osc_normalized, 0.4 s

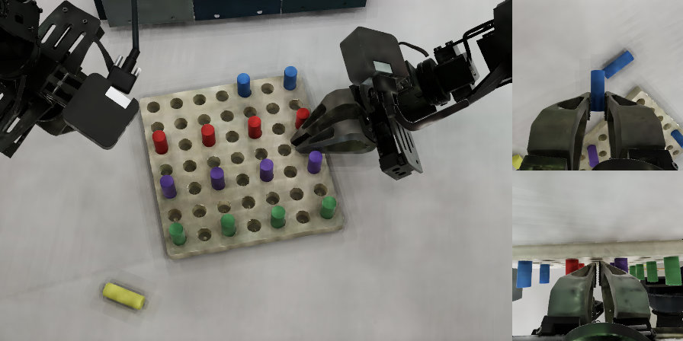R 342 -46 28, -16 82 -55, -98 -17 2, 2. L 357 189 59, 13 -14 -98, 81 -56 18, 12. Camera -1 5 702, 42 0 -91, 0 -100 0

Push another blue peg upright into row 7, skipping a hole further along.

[-0.004, -0.001, -0.005, 0.000, 0.000, 0.000, 0.95, 0.026, -0.122, 0.030, -0.223, 0.122, 0.174, 1.00]
